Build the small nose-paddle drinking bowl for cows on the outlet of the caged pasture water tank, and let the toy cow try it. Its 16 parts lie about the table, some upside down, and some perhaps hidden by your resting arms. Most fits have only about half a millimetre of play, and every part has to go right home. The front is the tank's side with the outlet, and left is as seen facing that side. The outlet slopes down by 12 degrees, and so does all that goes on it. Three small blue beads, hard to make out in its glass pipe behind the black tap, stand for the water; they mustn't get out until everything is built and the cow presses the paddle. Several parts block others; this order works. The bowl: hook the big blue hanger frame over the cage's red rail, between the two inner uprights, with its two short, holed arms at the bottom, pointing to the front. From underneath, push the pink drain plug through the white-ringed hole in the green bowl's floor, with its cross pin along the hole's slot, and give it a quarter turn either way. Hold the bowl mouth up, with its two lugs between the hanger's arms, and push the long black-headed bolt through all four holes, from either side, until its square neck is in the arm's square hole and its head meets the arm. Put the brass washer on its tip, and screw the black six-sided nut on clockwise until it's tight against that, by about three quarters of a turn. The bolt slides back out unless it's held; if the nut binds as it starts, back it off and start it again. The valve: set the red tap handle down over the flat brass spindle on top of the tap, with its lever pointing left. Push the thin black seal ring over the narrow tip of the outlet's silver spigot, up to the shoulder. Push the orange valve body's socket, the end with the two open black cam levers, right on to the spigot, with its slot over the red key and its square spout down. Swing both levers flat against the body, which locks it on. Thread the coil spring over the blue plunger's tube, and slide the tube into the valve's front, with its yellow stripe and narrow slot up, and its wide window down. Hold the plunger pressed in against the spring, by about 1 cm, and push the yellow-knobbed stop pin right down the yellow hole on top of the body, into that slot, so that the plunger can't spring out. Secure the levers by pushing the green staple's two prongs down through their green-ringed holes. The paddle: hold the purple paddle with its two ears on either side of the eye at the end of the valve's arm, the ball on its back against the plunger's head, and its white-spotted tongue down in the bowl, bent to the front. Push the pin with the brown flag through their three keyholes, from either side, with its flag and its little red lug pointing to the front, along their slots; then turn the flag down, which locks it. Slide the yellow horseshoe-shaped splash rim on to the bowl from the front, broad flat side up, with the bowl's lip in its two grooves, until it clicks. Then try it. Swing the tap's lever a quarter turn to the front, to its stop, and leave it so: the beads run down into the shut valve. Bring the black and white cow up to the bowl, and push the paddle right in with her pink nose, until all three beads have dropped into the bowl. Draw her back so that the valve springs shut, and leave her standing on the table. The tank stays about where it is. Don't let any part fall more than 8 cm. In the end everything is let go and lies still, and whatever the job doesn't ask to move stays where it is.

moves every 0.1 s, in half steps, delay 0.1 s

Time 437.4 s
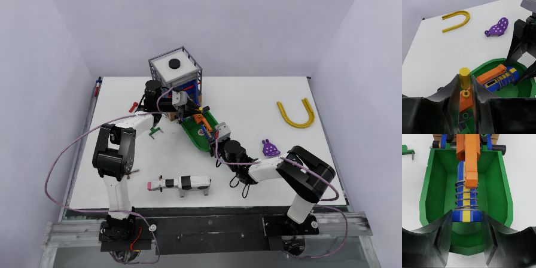C559 R518724381452524584586495551038 L508697399600507502500524403013

R498498502
R497498507498500500490
R496496511
R497496513496500501490
R496500509
R493504506494498499490
